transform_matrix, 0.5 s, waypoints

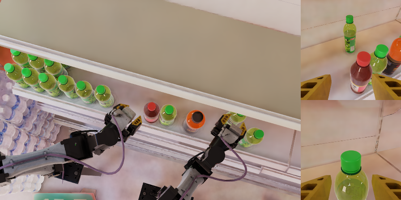R 345 -389 194, 94 -34 -5, -34 -94 0, 50. L 255 -27 265, 82 -41 -40, -43 -90 2, 50. Camera 56 -145 1495, 21 6 -98, 28 -96 0
right matrix: 0.050 -0.343 0.938 0.345 -0.013 -0.939 -0.342 -0.389 0.999 0.005 -0.052 0.194; gripper: 0.050
left matrix: 0.372 -0.435 0.820 0.255 -0.157 -0.900 -0.406 -0.027 0.915 0.022 -0.403 0.265; gripper: 0.050

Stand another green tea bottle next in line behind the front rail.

right matrix: 0.011 -0.364 0.931 0.344 -0.006 -0.931 -0.364 -0.389 1.000 -0.002 -0.012 0.202
left matrix: 0.510 -0.232 0.828 0.241 -0.129 -0.973 -0.193 0.121 0.851 -0.008 -0.526 0.241
